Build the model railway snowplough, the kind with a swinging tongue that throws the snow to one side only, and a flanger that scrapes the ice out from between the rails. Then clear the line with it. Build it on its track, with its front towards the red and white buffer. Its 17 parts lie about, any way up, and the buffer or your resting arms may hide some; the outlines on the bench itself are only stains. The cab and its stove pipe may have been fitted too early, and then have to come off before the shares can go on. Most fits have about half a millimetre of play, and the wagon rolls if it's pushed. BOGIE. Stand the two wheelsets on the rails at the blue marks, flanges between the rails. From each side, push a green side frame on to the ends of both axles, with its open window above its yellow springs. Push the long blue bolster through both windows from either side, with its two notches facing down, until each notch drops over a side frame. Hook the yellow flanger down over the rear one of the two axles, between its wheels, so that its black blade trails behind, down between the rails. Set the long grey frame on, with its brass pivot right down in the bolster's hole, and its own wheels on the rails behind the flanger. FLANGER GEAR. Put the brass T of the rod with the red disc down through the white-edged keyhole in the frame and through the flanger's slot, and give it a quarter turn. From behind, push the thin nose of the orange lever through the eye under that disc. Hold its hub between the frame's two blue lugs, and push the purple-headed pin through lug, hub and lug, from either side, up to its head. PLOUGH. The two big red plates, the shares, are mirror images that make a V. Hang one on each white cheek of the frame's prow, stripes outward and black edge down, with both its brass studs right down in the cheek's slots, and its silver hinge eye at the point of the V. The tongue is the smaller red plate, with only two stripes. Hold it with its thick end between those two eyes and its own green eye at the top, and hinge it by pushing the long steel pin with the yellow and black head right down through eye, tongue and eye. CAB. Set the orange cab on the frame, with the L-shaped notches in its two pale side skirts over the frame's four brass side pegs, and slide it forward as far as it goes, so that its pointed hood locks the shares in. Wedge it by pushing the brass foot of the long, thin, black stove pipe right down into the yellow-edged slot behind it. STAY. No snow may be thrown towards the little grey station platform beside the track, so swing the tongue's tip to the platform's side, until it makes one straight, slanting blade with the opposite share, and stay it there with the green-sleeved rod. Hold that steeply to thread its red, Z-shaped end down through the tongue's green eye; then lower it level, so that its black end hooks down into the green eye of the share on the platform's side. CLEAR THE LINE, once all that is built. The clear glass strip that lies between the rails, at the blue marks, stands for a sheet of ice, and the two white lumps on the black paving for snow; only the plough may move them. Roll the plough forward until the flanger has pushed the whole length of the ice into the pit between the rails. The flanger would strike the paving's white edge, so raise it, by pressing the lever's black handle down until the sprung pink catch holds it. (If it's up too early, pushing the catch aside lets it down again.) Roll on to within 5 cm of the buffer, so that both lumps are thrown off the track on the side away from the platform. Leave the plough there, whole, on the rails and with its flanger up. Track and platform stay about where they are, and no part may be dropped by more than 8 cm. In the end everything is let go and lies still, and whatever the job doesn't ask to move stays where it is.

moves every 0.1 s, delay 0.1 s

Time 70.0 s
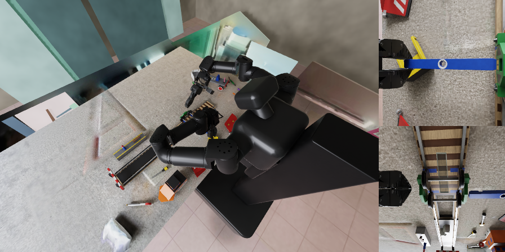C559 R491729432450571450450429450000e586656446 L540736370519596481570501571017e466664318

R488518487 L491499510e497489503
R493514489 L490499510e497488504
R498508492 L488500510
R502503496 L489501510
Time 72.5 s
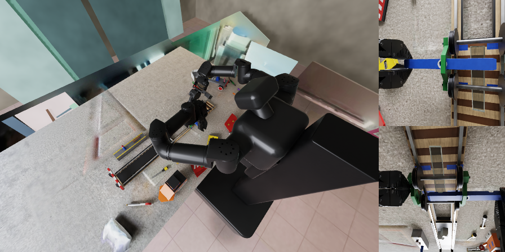C559 R489735427450570450450429450000e586660444 L524736386519596481570500571017e466657322

L491500508
L492500508500501500490
L491500508
L491500508
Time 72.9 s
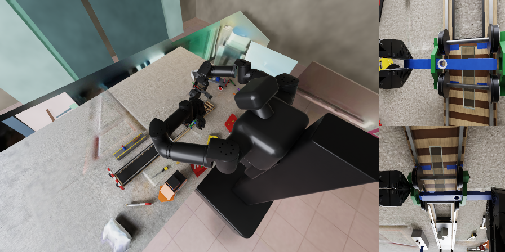C559 R489735427450570450450429450000e586660444 L520736389519596481571499570017e466657324

L490500508
L491500508
L491500509
L491500508
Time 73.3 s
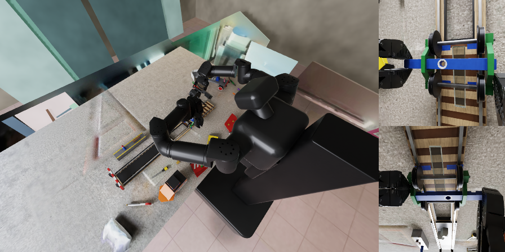C559 R489735427450570450450429450000e586660444 L517736393519596481571499570017e467657326

L491500507
L492500507
L495500504
L497500501
